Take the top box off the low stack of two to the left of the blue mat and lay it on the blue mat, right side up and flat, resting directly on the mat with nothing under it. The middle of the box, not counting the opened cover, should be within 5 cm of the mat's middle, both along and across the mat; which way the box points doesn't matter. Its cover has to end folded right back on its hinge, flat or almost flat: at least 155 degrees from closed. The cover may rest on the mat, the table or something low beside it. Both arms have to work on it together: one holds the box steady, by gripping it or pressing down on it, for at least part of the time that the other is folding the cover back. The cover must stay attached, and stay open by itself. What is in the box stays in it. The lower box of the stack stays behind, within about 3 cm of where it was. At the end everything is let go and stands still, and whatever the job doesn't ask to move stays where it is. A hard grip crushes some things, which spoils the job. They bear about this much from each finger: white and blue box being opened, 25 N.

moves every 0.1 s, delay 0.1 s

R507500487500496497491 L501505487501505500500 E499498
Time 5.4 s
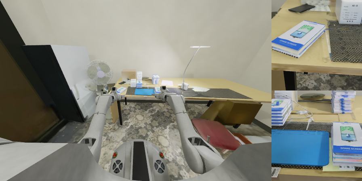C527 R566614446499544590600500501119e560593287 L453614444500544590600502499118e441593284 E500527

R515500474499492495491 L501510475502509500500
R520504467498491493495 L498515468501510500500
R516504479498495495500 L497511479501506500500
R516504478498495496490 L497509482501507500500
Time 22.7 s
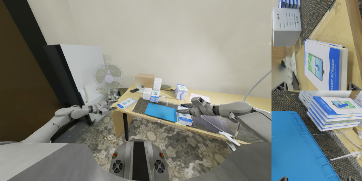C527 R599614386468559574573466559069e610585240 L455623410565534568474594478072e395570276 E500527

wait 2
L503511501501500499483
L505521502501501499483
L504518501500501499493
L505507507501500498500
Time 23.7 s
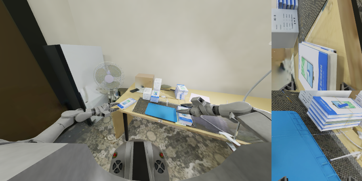C527 R599614386468559574573466559069e610585240 L459630413567530568477595480054e399571282 E500527

L506502507
L504501507501500499500
L504501507
L504502506
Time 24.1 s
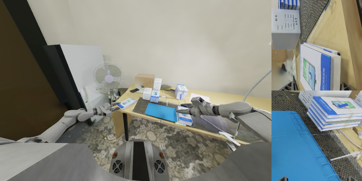C527 R599614386468559574573466559069e610585240 L461631416567528568478596481054e400571284 E500527

L505502505501500500500
L503502504
L501501503
L500501502
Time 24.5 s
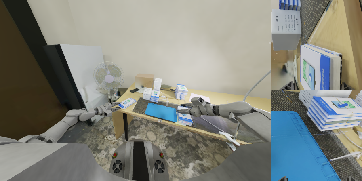C527 R599614386468559574573466559069e610585240 L462631417568528568479596482054e401572286 E500527

hold
hold
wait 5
L498499498503500498495
L496498496505500496495
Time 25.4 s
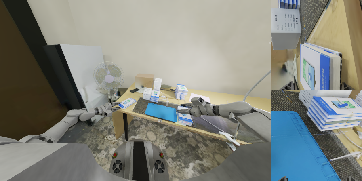C527 R599614386468559574573466559069e610585240 L462631417568526569479597484053e401572286 E500527

L496498497505499495493
L497496499504500495493
L498497499504500495493
L499494501504500495493
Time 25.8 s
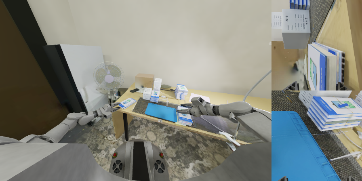C527 R599614386468559574573466559069e610585240 L461629416569516571486599491042e402572287 E500527

L501496500503500497493
L500496500502500498493
L500499500501500498493
L500500500501500499493
